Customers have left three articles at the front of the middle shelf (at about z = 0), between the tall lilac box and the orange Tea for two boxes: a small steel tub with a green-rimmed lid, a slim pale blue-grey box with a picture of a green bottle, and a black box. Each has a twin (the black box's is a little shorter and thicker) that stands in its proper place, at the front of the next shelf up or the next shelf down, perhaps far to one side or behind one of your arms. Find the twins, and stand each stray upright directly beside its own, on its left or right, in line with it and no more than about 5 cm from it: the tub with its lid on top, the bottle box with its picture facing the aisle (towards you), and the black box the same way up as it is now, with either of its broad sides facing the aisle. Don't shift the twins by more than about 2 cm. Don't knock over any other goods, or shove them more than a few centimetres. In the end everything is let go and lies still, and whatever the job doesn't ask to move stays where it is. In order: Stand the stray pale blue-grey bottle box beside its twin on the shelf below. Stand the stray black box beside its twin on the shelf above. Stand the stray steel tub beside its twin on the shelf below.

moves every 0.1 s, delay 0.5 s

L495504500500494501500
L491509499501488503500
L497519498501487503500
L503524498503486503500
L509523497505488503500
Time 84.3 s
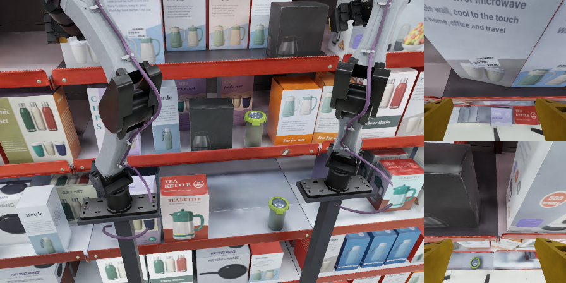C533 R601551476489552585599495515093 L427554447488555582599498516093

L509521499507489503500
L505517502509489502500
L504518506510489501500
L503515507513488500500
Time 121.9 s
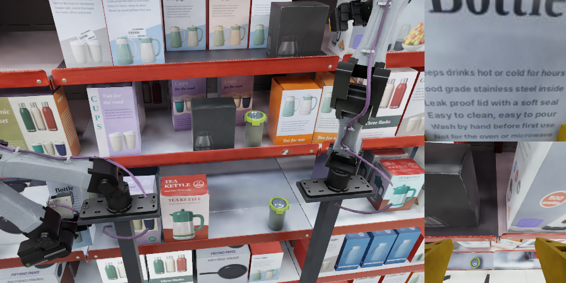C533 R602551476489552585599495515093 L393684431475510596597497526081

L513491518506508497490
L514490517506507497490
L513490515506506498490
L513490512506505499490
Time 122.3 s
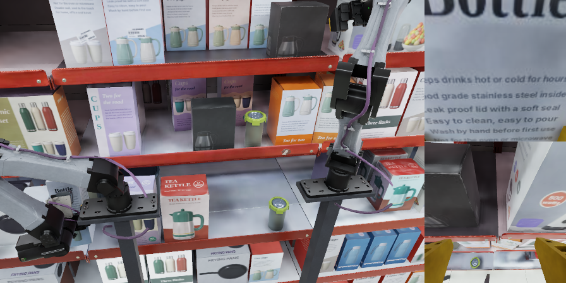C533 R602551476489552585599495515093 L392685432478510597597498523081

L511490511505505500490
L511490510505506501490
L511490510505506502490
L511490510505506501490
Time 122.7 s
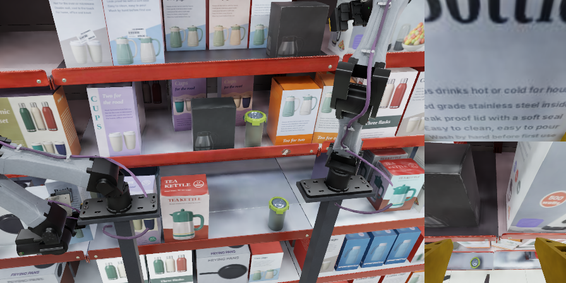C533 R602551476489552585599495515093 L392685434480510598598494520081

L511490510505506501490
L511490510505506501490
L510490510505506502490
L510490510505505502490
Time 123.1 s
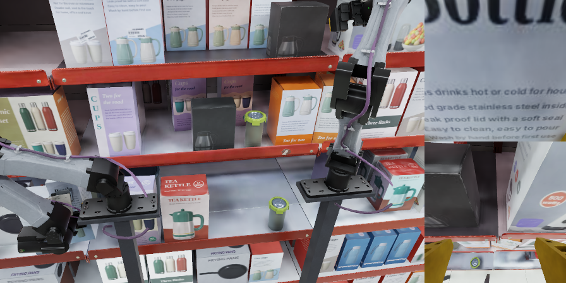C533 R602551476489552585599495515093 L393685435480509598598493520081

L509490509505505503490
L509490509505505503490
L510490511505507503490
L511490513505508502490
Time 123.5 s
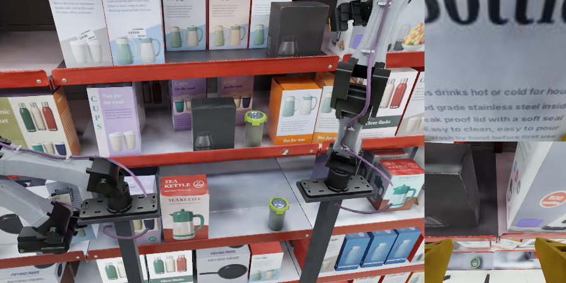C533 R602551476489552585599495515093 L393685435480509598598492520081

L510490514505508502490
L508490515505509502490
L508490514504508503490
L507490513504508503490
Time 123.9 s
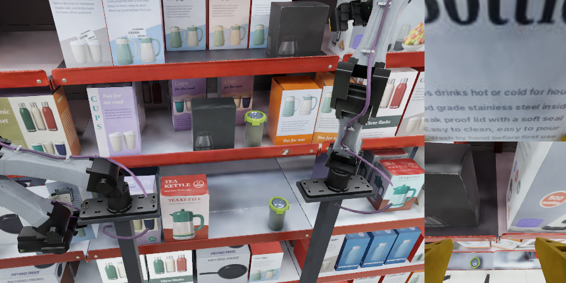C533 R602551476489552585599495515093 L393685435481509598598493520081

L511493505505503505490
L515496496505498507490
L513503495505497507490
L508510494504497507490
